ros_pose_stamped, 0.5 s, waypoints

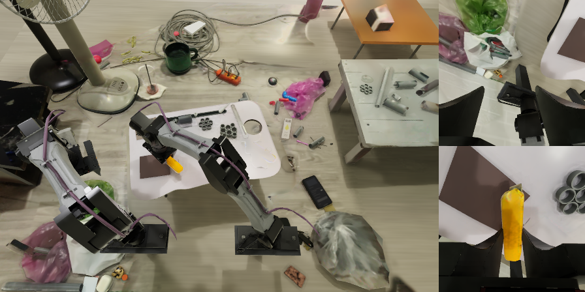R 284 149 52, 21 16 -96, 75 -66 6, 29. L 155 384 164, 21 11 -97, 46 -89 0, 86. Camera -141 -40 915, 49 -1 -87, 1 -100 2
right_pose: {position: {x: 0.2837, y: 0.1485, z: 0.0524}, orientation: {x: -0.902, y: -0.411, z: -0.130, w: 0.027}}
right_gripper: {position: 0.0286}
left_pose: {position: {x: 0.1550, y: 0.3843, z: 0.1643}, orientation: {x: -0.965, y: -0.235, z: -0.117, w: 0.028}}
left_gripper: {position: 0.0864}

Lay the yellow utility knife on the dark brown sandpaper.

right_pose: {position: {x: 0.2747, y: 0.2117, z: 0.0368}, orientation: {x: -0.864, y: -0.476, z: -0.144, w: 0.076}}
right_gripper: {position: 0.0179}
left_pose: {position: {x: 0.1551, y: 0.3842, z: 0.1643}, orientation: {x: -0.965, y: -0.235, z: -0.117, w: 0.028}}
left_gripper: {position: 0.0870}
